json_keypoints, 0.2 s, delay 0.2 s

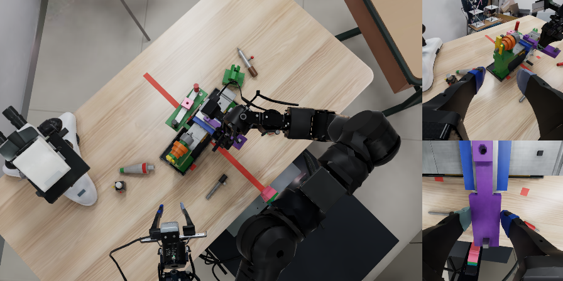R 274 -21 123, 16 3 -99, 16 -99 0, 40. L 215 238 218, 75 -61 -26, -63 -78 0, 44. Camera 67 239 1402, 17 -16 -97, -69 -72 0
{"right": {"points": [255.3, -24.4, 241.9, 269.6, 8.8, 123.6, 279.2, -50.3, 123.3]}, "left": {"points": [125.0, 310.9, 248.9, 195.4, 213.2, 218.3, 235.5, 263.2, 218.1]}}

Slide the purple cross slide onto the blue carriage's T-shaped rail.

{"right": {"points": [263.0, -24.9, 242.7, 278.6, 4.0, 124.7, 286.1, -44.6, 124.1]}, "left": {"points": [125.2, 310.8, 249.0, 195.6, 213.2, 218.5, 235.7, 263.1, 218.4]}}
